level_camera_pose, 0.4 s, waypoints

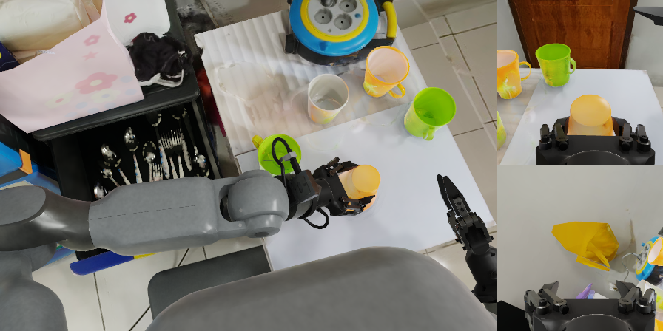R 305 727 194, -41 -15 90, 27 92 28, 88. L 223 899 234, 75 59 31, 38 0 -92, 65. Camera 982, 0 96 28, 100 0 0
R576682298459485590527592528088 L556725308575559531538500408065

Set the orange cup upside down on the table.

R576682298459485590527592528089 L555726308575559531538500408054
